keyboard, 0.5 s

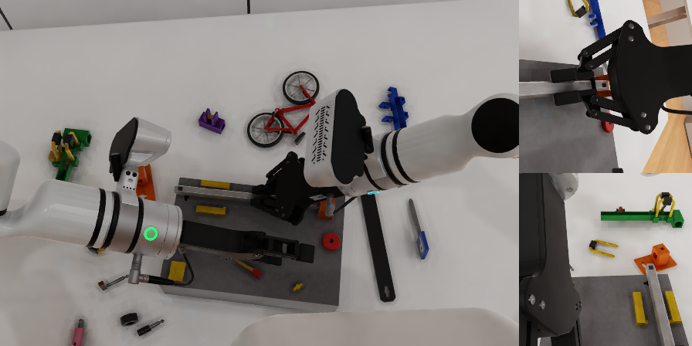R 2 679 285, -70 71 9, 12 0 99, 10. L 30 630 193, 87 49 -2, 47 -86 -20, 62. Camera 753, 0 91 43, 100 0 0

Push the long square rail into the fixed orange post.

R> d4 x10
